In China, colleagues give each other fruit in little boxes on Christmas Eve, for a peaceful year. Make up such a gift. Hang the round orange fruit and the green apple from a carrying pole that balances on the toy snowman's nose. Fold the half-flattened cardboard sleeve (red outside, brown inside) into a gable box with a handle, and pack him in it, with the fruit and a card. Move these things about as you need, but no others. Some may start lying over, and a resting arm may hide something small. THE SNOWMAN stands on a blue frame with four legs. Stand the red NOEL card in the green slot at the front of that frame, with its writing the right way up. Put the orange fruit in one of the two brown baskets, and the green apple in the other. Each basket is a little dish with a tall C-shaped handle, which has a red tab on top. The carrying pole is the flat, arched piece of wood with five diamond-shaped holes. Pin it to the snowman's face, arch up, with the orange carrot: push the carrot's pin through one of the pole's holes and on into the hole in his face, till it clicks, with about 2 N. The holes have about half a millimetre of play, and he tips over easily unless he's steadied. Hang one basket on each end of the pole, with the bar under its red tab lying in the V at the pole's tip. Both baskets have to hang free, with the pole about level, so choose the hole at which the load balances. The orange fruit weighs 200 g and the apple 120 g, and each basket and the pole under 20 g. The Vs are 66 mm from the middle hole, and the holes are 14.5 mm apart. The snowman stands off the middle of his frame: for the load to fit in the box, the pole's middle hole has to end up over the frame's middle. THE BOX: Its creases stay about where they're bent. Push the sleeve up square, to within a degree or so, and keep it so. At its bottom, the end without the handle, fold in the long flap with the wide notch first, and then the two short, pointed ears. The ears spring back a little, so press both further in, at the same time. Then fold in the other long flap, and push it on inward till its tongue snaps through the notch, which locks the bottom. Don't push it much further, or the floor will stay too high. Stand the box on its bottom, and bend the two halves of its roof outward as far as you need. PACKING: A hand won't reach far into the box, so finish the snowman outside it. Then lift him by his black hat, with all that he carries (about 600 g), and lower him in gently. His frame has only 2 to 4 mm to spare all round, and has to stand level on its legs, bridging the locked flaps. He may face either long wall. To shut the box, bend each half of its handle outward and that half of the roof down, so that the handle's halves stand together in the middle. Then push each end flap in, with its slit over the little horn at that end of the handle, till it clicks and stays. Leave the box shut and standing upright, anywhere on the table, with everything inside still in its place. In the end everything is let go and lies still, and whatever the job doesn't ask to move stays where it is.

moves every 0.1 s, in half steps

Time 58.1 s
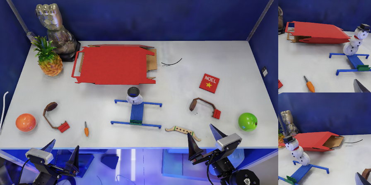C559 R552663314459494591589521541089 L440673305530507595594483471090

R507508511489506509500 L495510512488490499500
R515514521479514519500 L489520521474480498500
R520512527474520524500 L482518527472474498500
R522504528476520526500 L480514529474472496500
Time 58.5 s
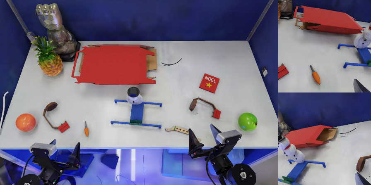C559 R554667318468505594589535529089 L439678308520524595597479485090

R522506528476520528500 L480516529472472496500
R520508527476520528500 L480514529472472496500
R520508529476520528500 L482518529472474496492
R520508529476520526500 L484522527470474496492
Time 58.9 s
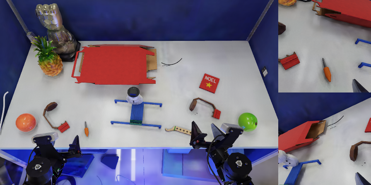C559 R557671322476517596586550512089 L436682313506540591597477504087

R520506529476520526500 L484524525468474496490
R520510527474522526500 L482524525468472498494
R520514525472520528491 L482526523468472498491
R520516525472520526491 L482526523470472498494
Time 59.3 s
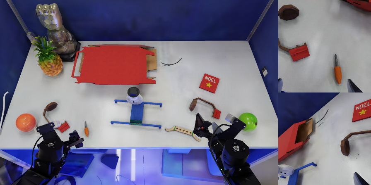C559 R562674328487532594575565489084 L433687319491561578594480527074

R518516527472520526488 L482526523468474498492
R516518525474518526493 L481526521468474498495
R516518525474520526490 L481526519468472498494
R514516525472518526493 L481528519466472500500
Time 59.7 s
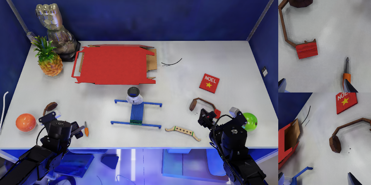C559 R565677333492547588562571467070 L431692324480576561588486546066

R516516525472518526489 L481528517466472500500
R516518523472518526492 L481528515466472500500
R514518523472518526489 L481528515466474500500
R514518525472520526492 L481528515466474500500
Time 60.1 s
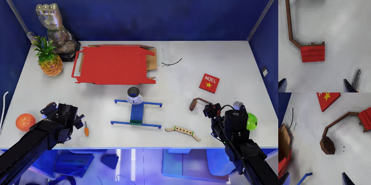C559 R568680337493560580547572450059 L428696328473586543580495560065

R514518523472520526489 L488518503478484499500
R515520521472520526493 L495508492490492499500
R515518521472518526490 L497500492
R515518521472518526492 L498498496
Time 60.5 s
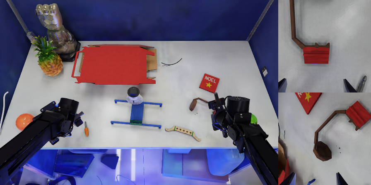C559 R572684342492572569528568432046 L427699329471590533575500566065

R515518521470518526489
R513520521470518526493 L498498496
R513520519470520526490 L498500496
R513520519470520526492
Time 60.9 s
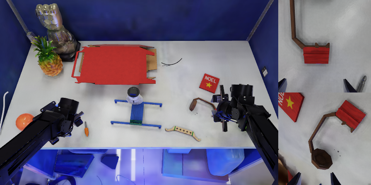C559 R575688348487583554507555417031 L427699329471590533575500566065

R513520519470520526494
R513520517470518526500
R513518517470518526500
R513518517470518526500
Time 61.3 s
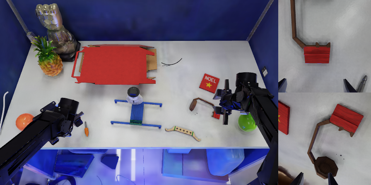C559 R579691354479589541489539409027 L427699329471590532575500566065

R511518515468520526500
R509518515468520526500
R507516513470518524500
R505514508474514522500
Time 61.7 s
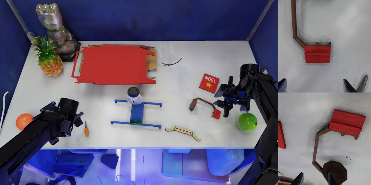C559 R582694358470591528473520406027 L427699329471590532575501566065

R504510504479512519500
R500504498485508511500
R498502498487506509500
R500504502487508511500
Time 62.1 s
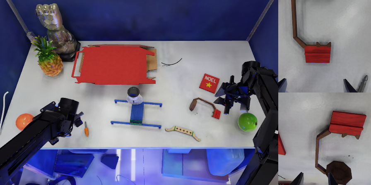C559 R583696360466591522467511406027 L427699329471590532575501566065

R504506502485510513500
R504506502485510513500
R500504500485508513500
R496502496489504509500
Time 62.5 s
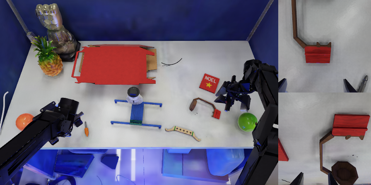C559 R584697362461590518462502407027 L426699329470590532575501566065

R494498494494502506500
R494496494
R496498494
R496498494
R494498494
R494498494
R494498494
R494498494
R494498494
R494498494
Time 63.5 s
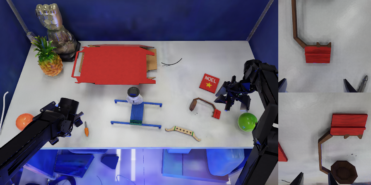C559 R584697362460590517462500408027 L426699329470590532575501566065

R496498496
R498498498
hold
hold
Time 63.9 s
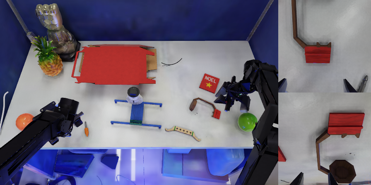C559 R584697361460590516462499408027 L426699329470590532575501566065

hold
R488518505 L493520508
R479538509 L487540515
R475550512 L485548519
R477546512502498500500 L487544519
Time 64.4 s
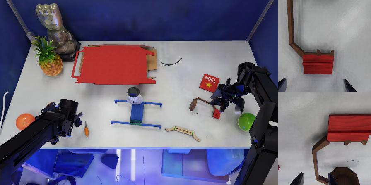C559 R580704362459590515462499407027 L424705331469590531574502567065

R483538513 L491538517
R487532511 L493534514
R494520506 L499520508
R498508502 L502508504
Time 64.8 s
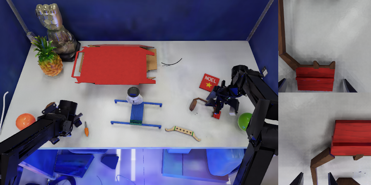C559 R577708364459590516463499407027 L422710333469590532574501567065

R502502502502502498472 L504502502500502498460
R502502502500502498472 L502502500498502498460
R502500502500500498486 L502502500500502498460
L502502500500502498460
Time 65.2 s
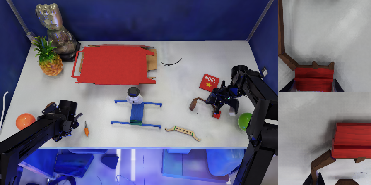C559 R578709364459590516462500408004 L422710333469590532574501567041

L504502500500502498460
L502502500500502498460
hold
L504502500
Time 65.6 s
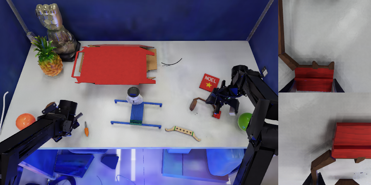C559 R578709364459590516462500408004 L422710333469590532574501567041

R500470498 L504472498
R500440498 L502442498
R498428500503498492496 L502430502496508502490
R494432500503494486496 L502440500489512507490
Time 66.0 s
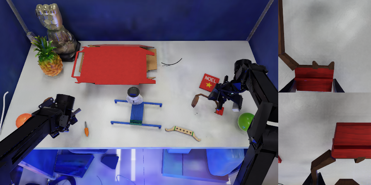C559 R578699364462591517462501407004 L422700334470590532575502566041

R492454499502490474496 L502458496479520515490
R490468499502488464496 L500468498475526520490
R492478501503486460496 L498478498470528522490
R494478504503486458496 L496480498470528522490
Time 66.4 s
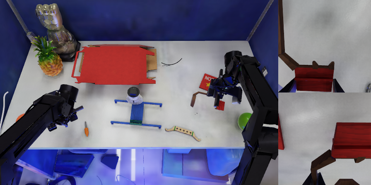C559 R575694365481597515472509404004 L423694335464590523583520552041

R496482504505486458496 L496480498470530524490
R498482504505486458496 L496482500472530524490
R498484506505486458496 L498484500470530524490
R500484506505486456496 L498482502470528522490
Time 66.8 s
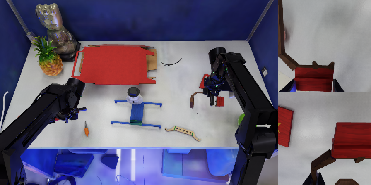C559 R573692366505599516485516402004 L423690337455588515587539531041

R500486506505486456496 L496482500472528522490
R500486506505486456496 L494482500472530524490
R500488506505486456496 L496484502470530524490
R499488508505486456496 L496484502470530524490
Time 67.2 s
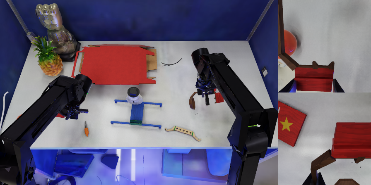C559 R571690366529594520500521402004 L423687338445583510584554507041

R499492510505486456496 L496484500470528524490
R501494510505488454496 L496482502472528524490
R501492510505488454496 L496482502472528524490
R501494508505486454496 L496482502470530524490
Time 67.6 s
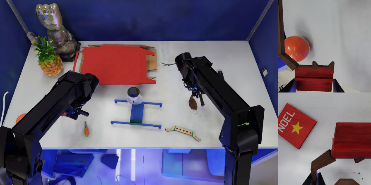C559 R569689367550583525515521403004 L424684340435576507574565483041

R501494508505486454496 L496484502470530524490
R499492510505486454496 L496484504470528524490
R499494510505486454496 L496484504470528524490
R499494508507486454496 L496484504470528524490
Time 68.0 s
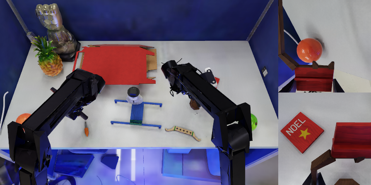C559 R567689368565569532528517405004 L424682341428569507562569462041

R499494510507486454496 L496484504472530524490
R497492512507486452496 L496484506472530524490
R495494510505486452496 L496484506470528524490
R495496508505486452496 L496486506470528524490
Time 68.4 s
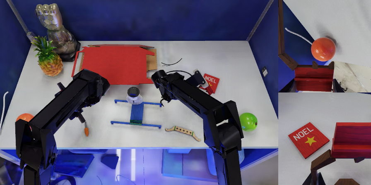C559 R565690370577549540541510409004 L424680342420560510543568441041

R495502510507486454496 L496484506470528524490
R493508512507486454496 L498484506470530524490
R497500508506492468496 L498486506470530524490
R502490504505498484496 L498488506470530524490
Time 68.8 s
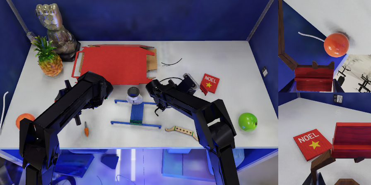C559 R563694371582530548551500414004 L424678344414549516519559422041

R504484502505500492496 L497488508472528524490
R504488500504502494496 L499486508472528524490
R506488500504502494496 L499484508472528524490
R506488500504502494496 L499484508472530524490
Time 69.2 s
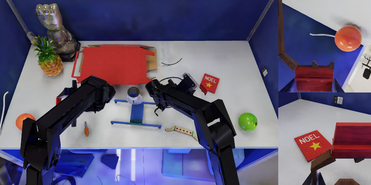C559 R563693371582529549551500414004 L424677346412540524497545411041

R506490500504502494496 L497484510474530524490
R504490500504502494496 L499484510474530524490
R504490500504502494496 L501486510472528524490
R506490500504500494496 L501486512472528524490
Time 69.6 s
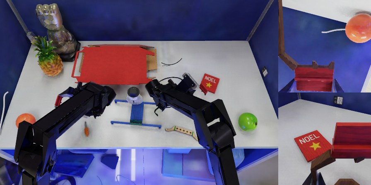C559 R563693371582529548551500414004 L424676347412533534475528407041

R506490500504500494496 L499490512472528524490
R504488500504502494496 L501490512474530524490
R504484500504502494496 L503496512474530524490
R506486500504502494496 L503498514474528524490
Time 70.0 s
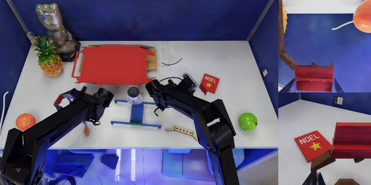C559 R563693371583529549551500414004 L424676348415528544456507411041

R506490500504502494496 L503496512483518517490
R506490500504502494496 L501492508493508508490
R506488500504502494496 L498492500
R504490500504502494496 L498494498
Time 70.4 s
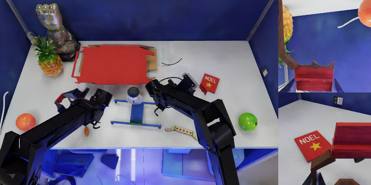C559 R563693371583529549551500414004 L425676350417527548450500413041

R504490500504502494496 L498494498
R506490498504500494496 L498494498
R506490500 L498494498
R504486500 L496494498
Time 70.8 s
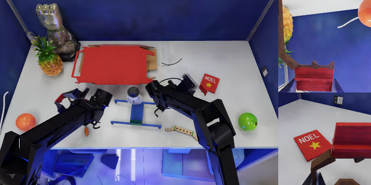C559 R563694371583528549551500414004 L425676350417527548450500413041

R504482500 L496494498
R506484500 L498494498
R506484500 L498494498
R504484500 L498494498
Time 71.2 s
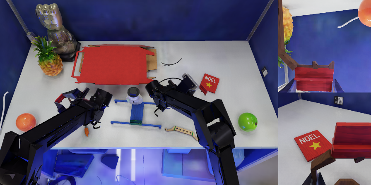C559 R563694371582528549551500414004 L425676350417527548450500413041

R504484500 L498494498
R506492500 L498502498
R506500500502502496496 L498510498502498500490
R504504500 L500514498
R504508498 L498516498502498498490
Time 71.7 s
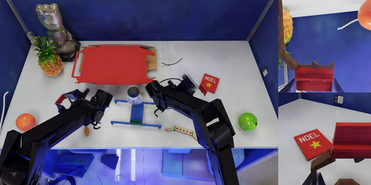C559 R563695371583528549551499414004 L425678350416527548451501413041

R504508500 L498514496
R504510500 L498516496502500498490
R504508500 L498516498
R504502498 L500508500
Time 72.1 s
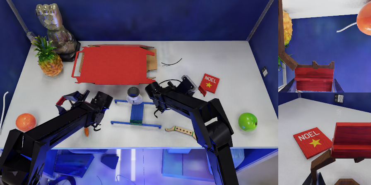C559 R563697371583528549551499414004 L425680349416527548451502413041

R504500498
R504502498502502498523 L500504500500500500523
R504502498502502498523 L498504500500500500523
R504500498502502498516 L498502500500500500519
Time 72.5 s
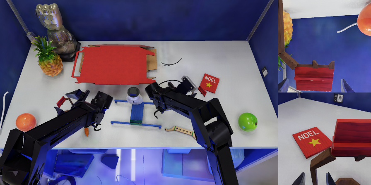C559 R563698371583528549551499414025 L425681349416527548451503413061

R504496500
R502496500
R502496500
R504498500
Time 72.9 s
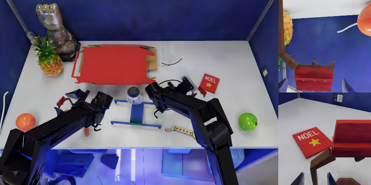C559 R563697371583528548550500414026 L425681349416527548451503413063

R504498500
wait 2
R502498500
R504498500
R502496500
R502496500
R502496500
R504496500
R504496500
R502496500
R502496500
R502496500
R502496500
R504496498
R481484485 L525488486
R458470473 L548474473
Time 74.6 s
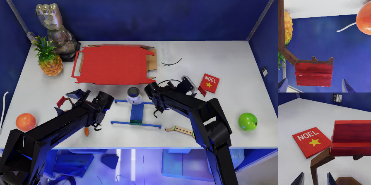C559 R561696370583528548550500413026 L427679348417528548451503413063

R460472473 L544478473
R473478458500500498500 L526476470502496496500
R482478443498500500500 L518464471505492490500
R508482436496500506500 L506472476509492483500
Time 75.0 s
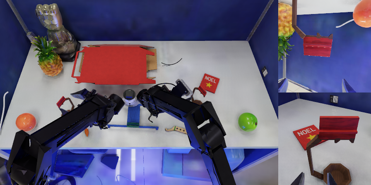C559 R556693362583528548550499414026 L433672344417530548452508412063

R532490438495500512500 L487490481510490477500
R548496449497502514500 L481496489510490475500
R553498457493500514511 L482500493510490475500
R557498462491498515511 L482506493510492475500
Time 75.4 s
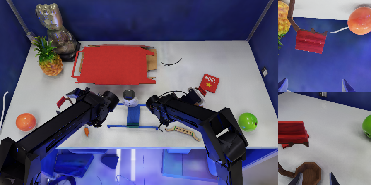C559 R564692352581536546550500413030 L431671342419538545459519411063

R556498466493496516506 L483508491510492477500
R558500468493498516523 L484508493512492477500
R558502466491498515522 L484510493512492475500
R556500466491496515512 L484510495512490475500
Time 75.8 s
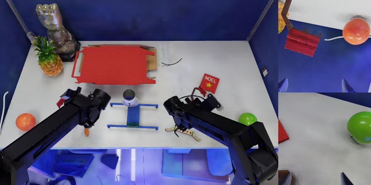C559 R578692343576548544550500413057 L426672340424547544469532411063

R556500466491496515523 L486510495512490473500
R556500466491496515522 L484512493512492473500
R556502466491496513512 L484510493512492475500
R556502466491496513512 L486510495512492475500
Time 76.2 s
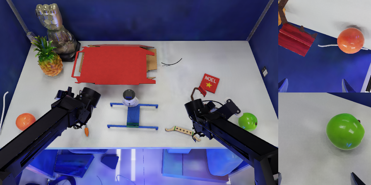C559 R590692335571557541550500413081 L422673338429556543480543412063

R558500468489496515510 L486514495512490473500
R556500470491494515506 L486512495512490473500
R561502486491494515500 L484512495514490471505
R566502502489494517500 L482514495514490469505
